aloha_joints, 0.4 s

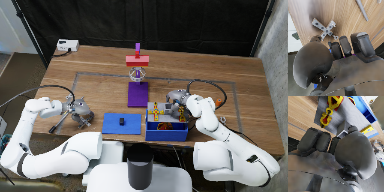R joints -55 -58 -18 -157 -42 -41 60, 383 -86 214, -6 36 -93, -100 -8 4, 37, tips 9 -137 240, 13 -188 243, 17 -136 140, 37 -141 133, 51 -143 120. L joints 76 61 -15 -91 59 -60 -3, 369 366 42, 1 0 -100, 82 -58 0, 31, tips -37 143 238, -36 183 239, -8 145 143, 13 145 141, 30 153 122. Camera -339 -14 1292, 59 5 -81, 9 -100 1
[1.325, 1.068, -0.255, -1.585, 1.021, -1.045, -0.060, 0.32, -0.037, 0.143, 0.238, -0.036, 0.183, 0.239, -0.008, 0.145, 0.143, 0.013, 0.145, 0.141, 0.030, 0.153, 0.122, -0.958, -1.010, -0.321, -2.742, -0.736, -0.710, 1.051, 0.39, 0.009, -0.137, 0.240, 0.013, -0.188, 0.243, 0.017, -0.136, 0.140, 0.037, -0.141, 0.133, 0.051, -0.143, 0.120]

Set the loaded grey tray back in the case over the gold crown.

[1.326, 1.066, -0.253, -1.589, 1.022, -1.043, -0.061, 0.31, -0.038, 0.143, 0.238, -0.035, 0.182, 0.239, -0.008, 0.145, 0.143, 0.013, 0.145, 0.141, 0.030, 0.153, 0.122, -0.986, -1.036, -0.331, -2.773, -0.744, -0.742, 1.034, 0.00, 0.009, -0.137, 0.240, 0.013, -0.187, 0.243, 0.017, -0.136, 0.140, 0.037, -0.141, 0.133, 0.051, -0.143, 0.120]
